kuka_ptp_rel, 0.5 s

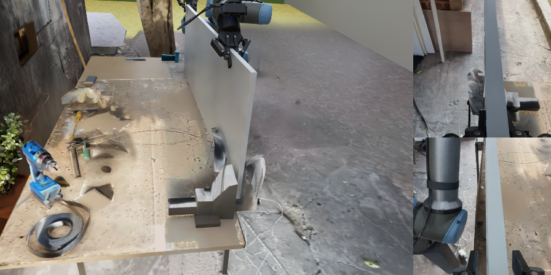R joints -18 -86 -102 -41 101 -12, 269 163 408, 4 69 -72, 100 -5 1, 40. L joints -16 -125 -48 -51 100 -9, 330 1220 451, 5 74 -67, 100 -6 0, 19. Camera 681 2200 804, -23 -82 -53, -97 24 6

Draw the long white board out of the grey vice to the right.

R: GRIP(39.4)
L: PTP_REL {A1 -0.35, A2 -0.01, A3 0.25, A4 -0.42, A5 0.20, A6 -0.24}
L: GRIP(0.5)
